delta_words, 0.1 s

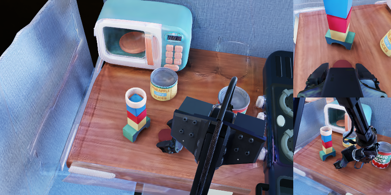R 47 709 423, -64 71 28, 39 -1 92, 55. Camera 730, 0 80 60, 100 0 0

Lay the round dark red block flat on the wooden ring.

R right 0 open 1
